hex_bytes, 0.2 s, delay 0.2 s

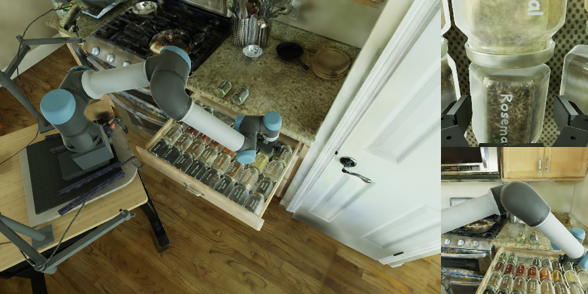R 237 1123 705, 10 98 15, -84 0 54, 68. Camera 1017, -1 84 53, 100 1 0

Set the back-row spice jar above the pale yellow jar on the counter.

80C80982E8008008002E1
